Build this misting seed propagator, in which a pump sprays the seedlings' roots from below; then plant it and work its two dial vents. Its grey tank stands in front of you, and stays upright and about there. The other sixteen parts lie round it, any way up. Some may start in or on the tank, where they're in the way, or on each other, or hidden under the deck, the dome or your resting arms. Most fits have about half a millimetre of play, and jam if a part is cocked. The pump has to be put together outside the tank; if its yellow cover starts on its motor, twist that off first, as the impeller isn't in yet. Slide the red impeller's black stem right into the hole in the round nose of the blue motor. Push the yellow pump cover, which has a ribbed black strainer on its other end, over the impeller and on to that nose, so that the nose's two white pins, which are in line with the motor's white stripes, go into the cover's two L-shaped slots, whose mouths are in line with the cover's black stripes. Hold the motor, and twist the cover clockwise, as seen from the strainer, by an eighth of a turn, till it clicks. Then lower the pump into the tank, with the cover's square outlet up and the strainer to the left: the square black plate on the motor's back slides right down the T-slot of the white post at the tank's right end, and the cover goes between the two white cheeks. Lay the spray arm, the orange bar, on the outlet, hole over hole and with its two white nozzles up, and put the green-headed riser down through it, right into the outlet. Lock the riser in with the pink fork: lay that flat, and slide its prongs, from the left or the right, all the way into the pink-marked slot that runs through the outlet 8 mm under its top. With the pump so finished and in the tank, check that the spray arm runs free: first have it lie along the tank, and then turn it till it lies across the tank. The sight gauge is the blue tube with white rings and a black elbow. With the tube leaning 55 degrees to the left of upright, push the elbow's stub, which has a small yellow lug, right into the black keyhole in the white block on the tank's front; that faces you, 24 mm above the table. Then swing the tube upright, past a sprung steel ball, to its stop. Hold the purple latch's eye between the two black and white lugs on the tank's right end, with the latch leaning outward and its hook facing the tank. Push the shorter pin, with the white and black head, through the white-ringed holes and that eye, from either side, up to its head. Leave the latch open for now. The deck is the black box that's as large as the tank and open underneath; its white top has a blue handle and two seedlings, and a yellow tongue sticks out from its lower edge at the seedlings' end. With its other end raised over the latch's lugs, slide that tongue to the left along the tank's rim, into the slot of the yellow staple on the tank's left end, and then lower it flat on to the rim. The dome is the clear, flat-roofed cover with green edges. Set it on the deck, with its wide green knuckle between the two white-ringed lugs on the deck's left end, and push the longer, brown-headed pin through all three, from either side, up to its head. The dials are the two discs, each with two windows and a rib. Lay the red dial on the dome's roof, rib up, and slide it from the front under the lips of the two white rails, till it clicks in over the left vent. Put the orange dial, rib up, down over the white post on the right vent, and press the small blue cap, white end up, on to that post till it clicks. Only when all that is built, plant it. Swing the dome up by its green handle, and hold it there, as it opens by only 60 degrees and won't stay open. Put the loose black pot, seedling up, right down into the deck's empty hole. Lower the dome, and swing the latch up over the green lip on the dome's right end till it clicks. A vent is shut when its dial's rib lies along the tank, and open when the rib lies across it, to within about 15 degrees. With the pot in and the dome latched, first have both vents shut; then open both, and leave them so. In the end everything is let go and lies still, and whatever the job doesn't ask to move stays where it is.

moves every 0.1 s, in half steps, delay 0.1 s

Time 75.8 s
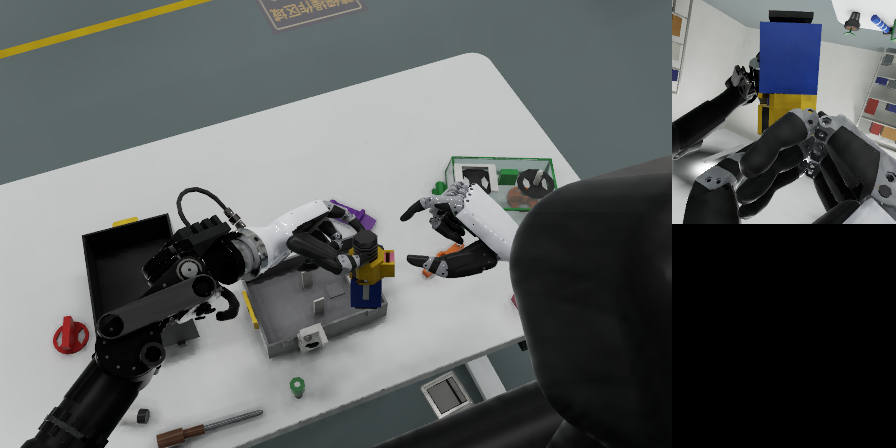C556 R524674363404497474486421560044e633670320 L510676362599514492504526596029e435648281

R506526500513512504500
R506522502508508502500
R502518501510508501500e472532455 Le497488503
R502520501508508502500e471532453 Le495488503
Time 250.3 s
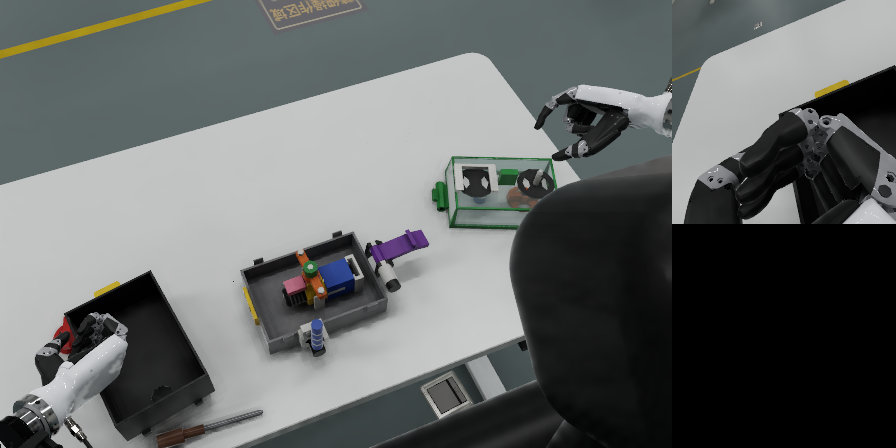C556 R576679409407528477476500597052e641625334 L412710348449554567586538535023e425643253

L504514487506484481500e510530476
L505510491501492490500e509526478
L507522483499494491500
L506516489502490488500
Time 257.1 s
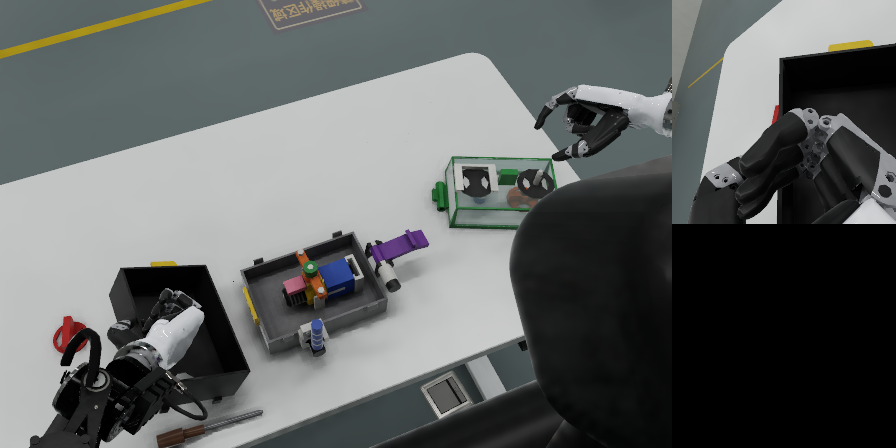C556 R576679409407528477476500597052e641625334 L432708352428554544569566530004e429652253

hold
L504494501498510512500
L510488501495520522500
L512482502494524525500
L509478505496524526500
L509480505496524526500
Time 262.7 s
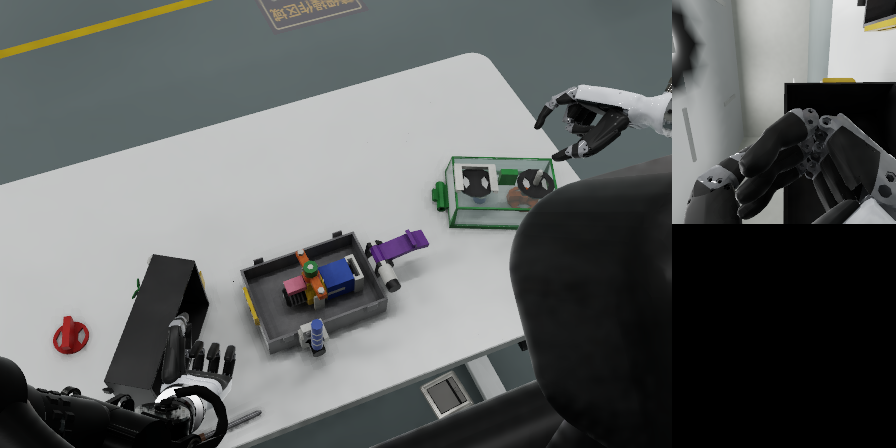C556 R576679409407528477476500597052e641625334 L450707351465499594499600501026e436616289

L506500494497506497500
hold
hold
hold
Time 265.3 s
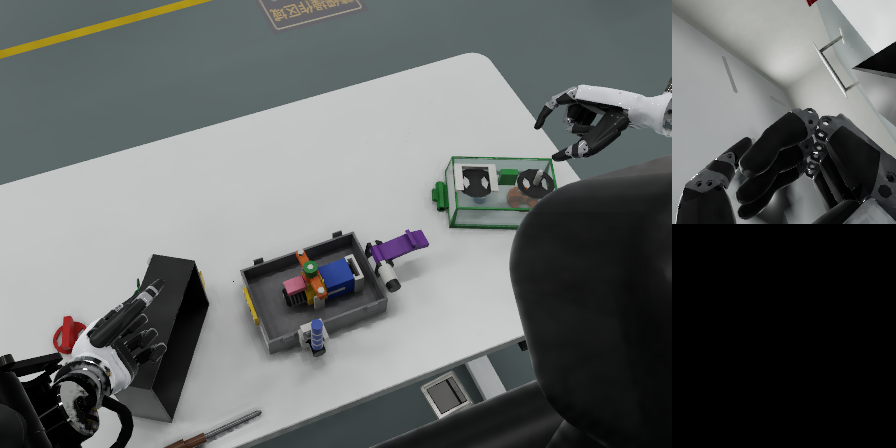C556 R576679409407528477476500597052e641625334 L442684351537492593445579528059e435597277

L486506506504524527500
L486506504504526527500
L485506501504526527500
L484506503503524528500
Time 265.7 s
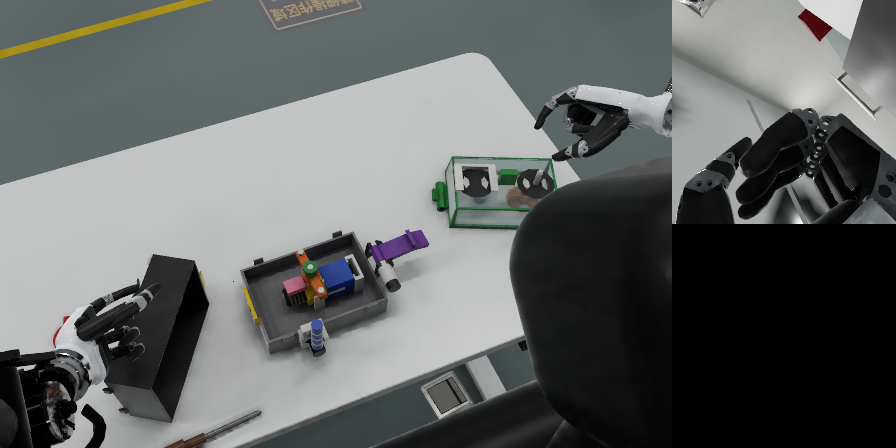C556 R576679409407528477476500597052e641625334 L439685352554499584437566542059e436598279

L486506504503526528500e494508498
L486504504503526528500e493510496
L477506501504522527500
L480506502504524527500
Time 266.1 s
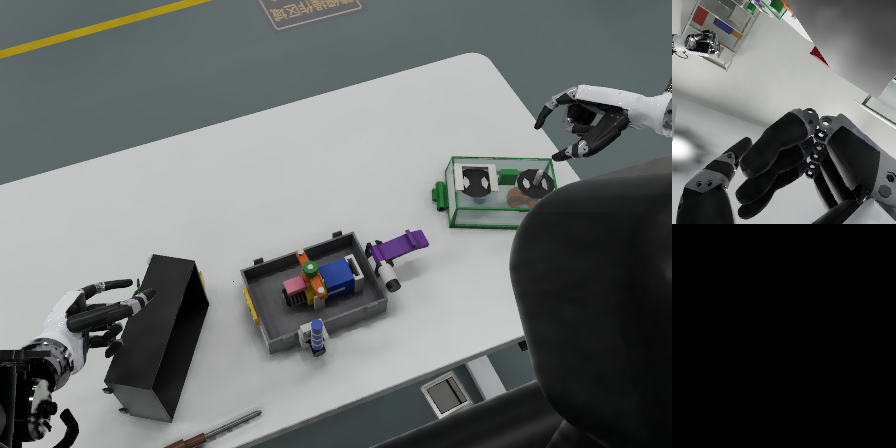C556 R576679409407528477476500597052e641625334 L436686353568509572435552555059e436599280

L485506501504526527500
L487506502503526528500e493510496
L487506502503526528500e490512493
L479506501506524527500
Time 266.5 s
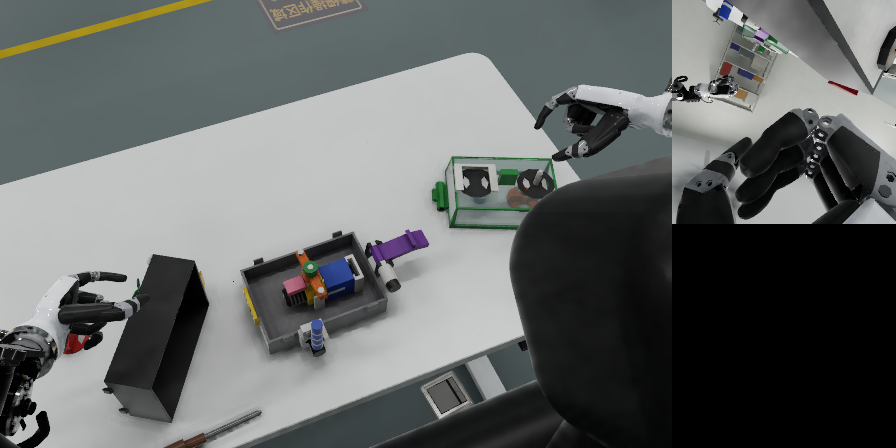C556 R576679409407528477476500597052e641625334 L435687353578522558438537569059e436600281

L479506501506524527500
L485508501504524527500
L487506502503526528500e490510493
L487506502503526528500e487512487
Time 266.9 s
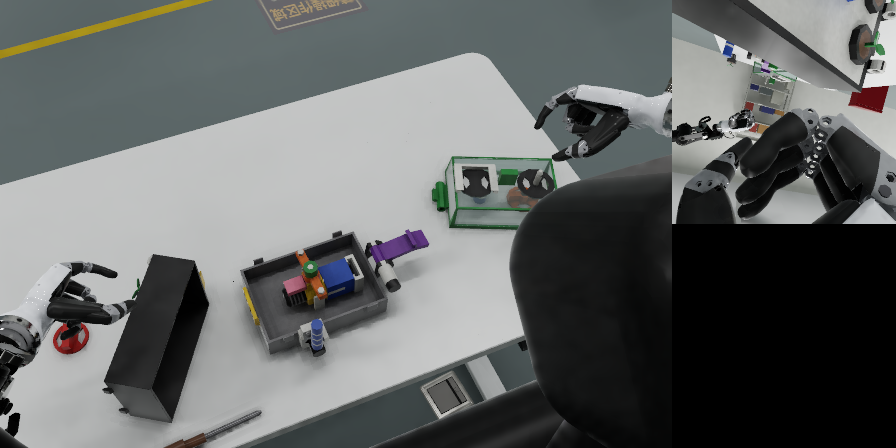C556 R576679409407528477476500597052e641625334 L432688354583537542448523582059e435602282

L475506498504522527500
L479506500504524527500
L484506503503526528500
L486506504503526528500e490512491
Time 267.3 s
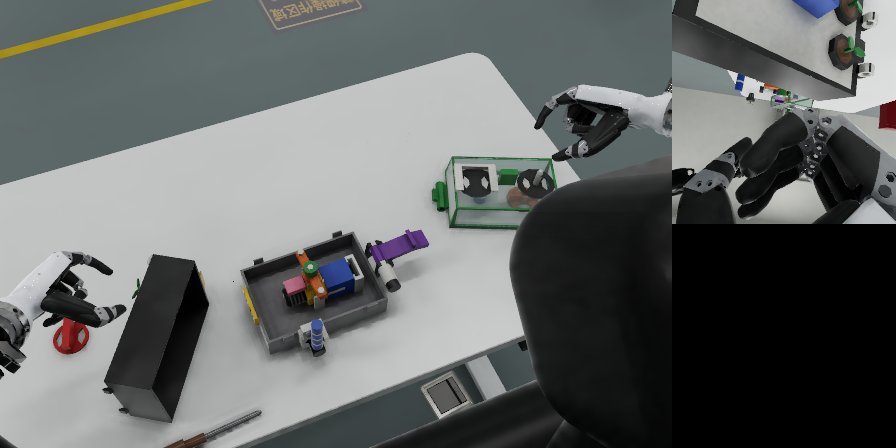C556 R576679409407528477476500597052e641625334 L428689354580552530459511591059e434604281

L489506503504526527500e486514485
L474508496504522527500
L480510498504524527500
L487516502504526527500
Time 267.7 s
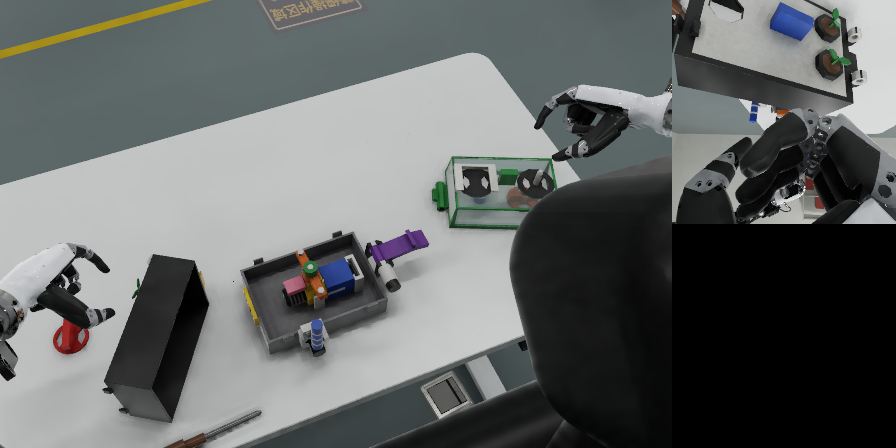C556 R576679409407528477476500597052e641625334 L425690354573567517476502597059e433606281

L489526503503526528500e493522502
L489534501503526528500e490530499
L478538495504522527500
L482556496501522523500
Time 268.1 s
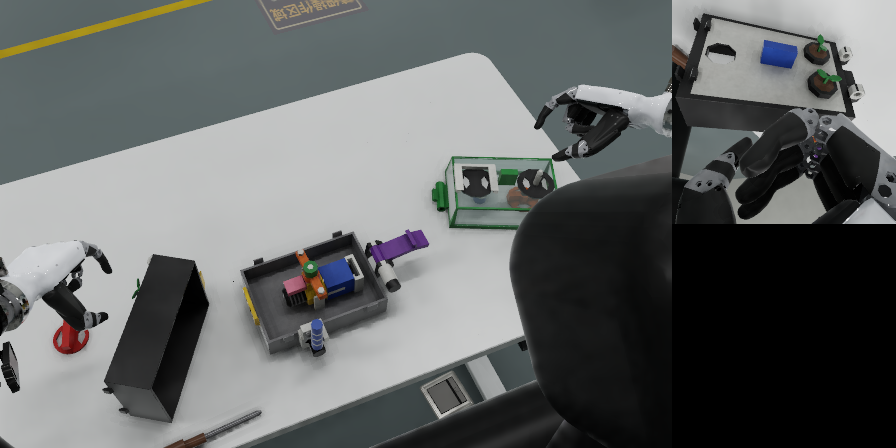C556 R576679409407528477476500597052e641625334 L423696355560580507495496600059e433610283

L492568499500520519500
L497560497500514515500e494548506
L500550494500508506500e491542495
L492544493
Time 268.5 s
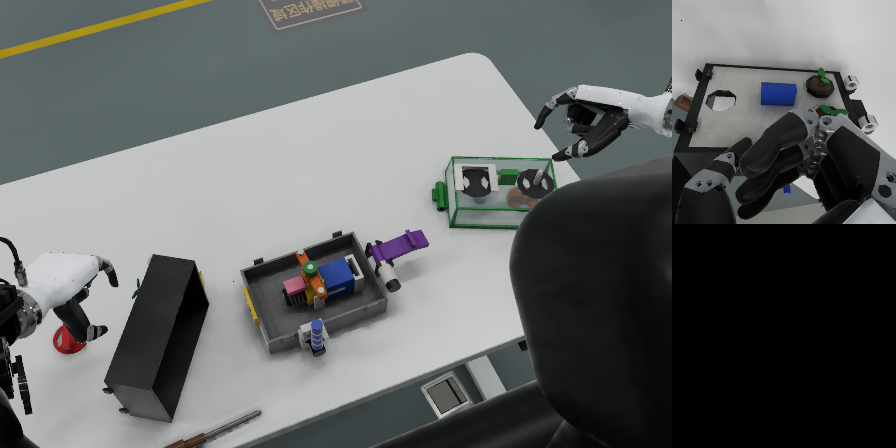C556 R576679409407528477476500597052e641625334 L422706356551586502506494600059e433618285

L497544491
L503534497
L501526498
L501522498e494522492
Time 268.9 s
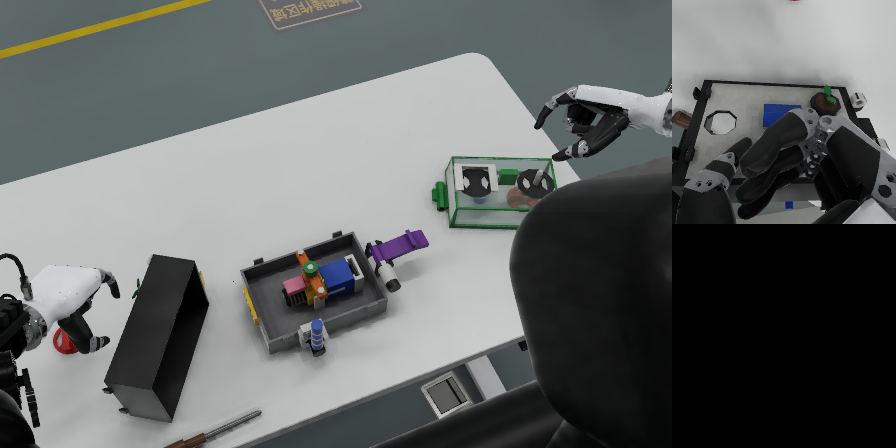C556 R576679409407528477476500597052e641625334 L421712355551586502506495600059e433624285

L501518498e494518487
L492518491
L494516494
L497514497
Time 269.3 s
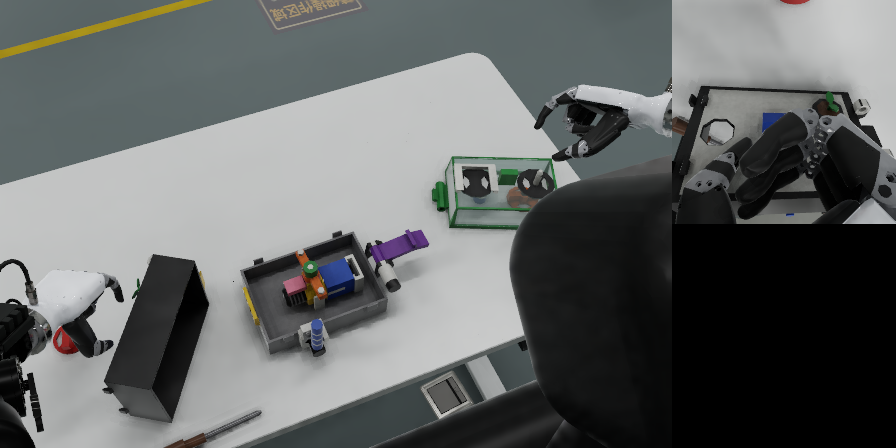C556 R576679409407528477476500597053e641625334 L421715355551586502506495600059e432627285

L501514498
L501510498
L500504500
Le495504490
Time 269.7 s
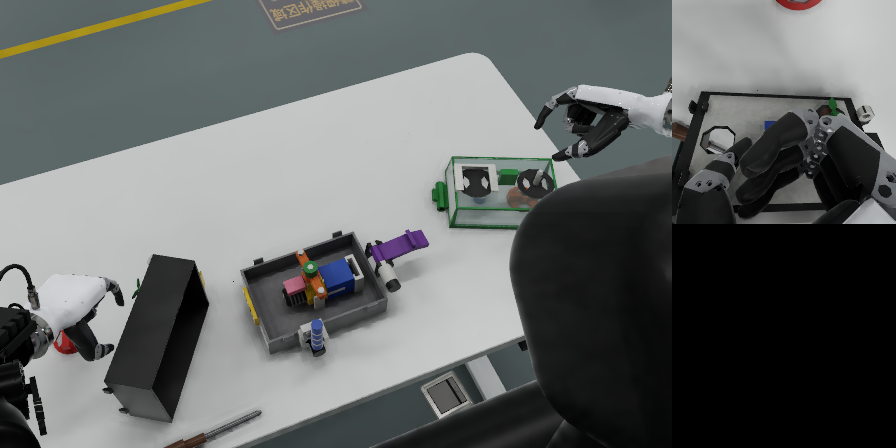C556 R576679409407528477476500597053e641625334 L421717355551586502506495600059e432629285

Le495502490
L494504492
L496504494
hold
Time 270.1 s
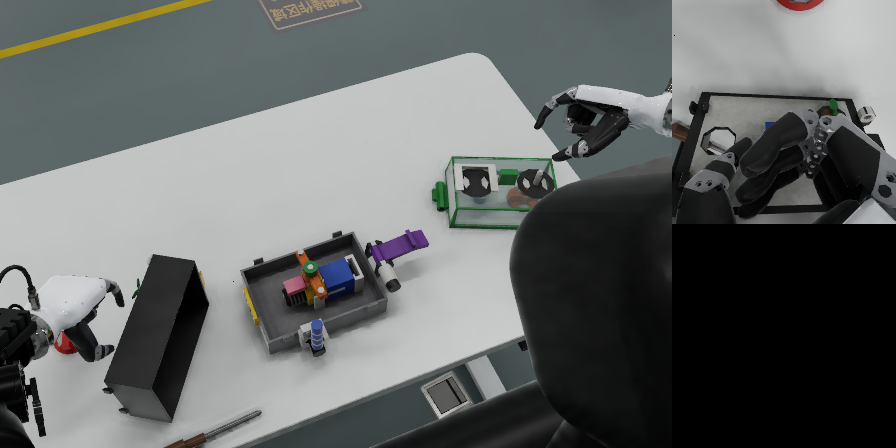C556 R576679409407528477476500597053e641625334 L422717354551586501506495600059e432629284

hold
hold
hold
hold
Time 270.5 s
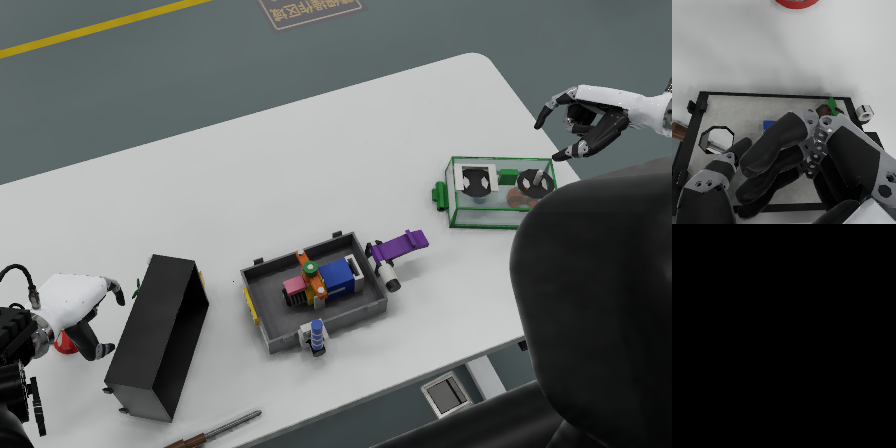C556 R576679409407528477476500597053e641625334 L422717355551586502506495600059e432629284

L504510499
L511518499499500502500
L515522499
L517518499
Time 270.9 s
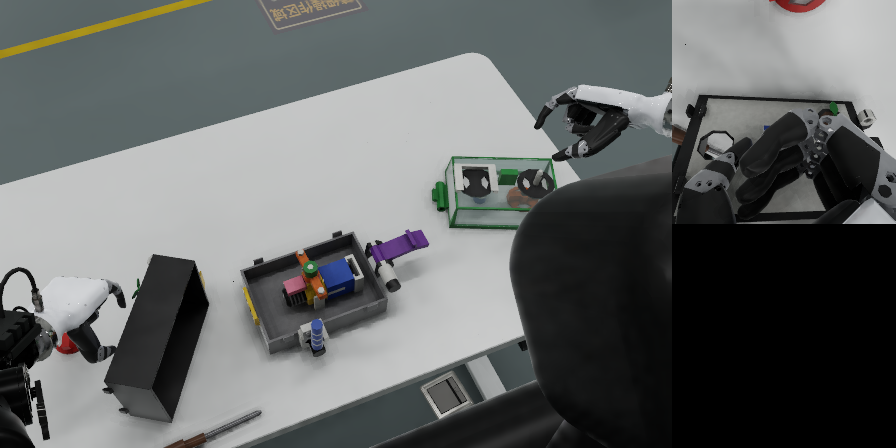C556 R576679409407528477476500597053e641625334 L422719355551586502506495600059e432630284

L513516500
L508510501
L506508500
L508508502
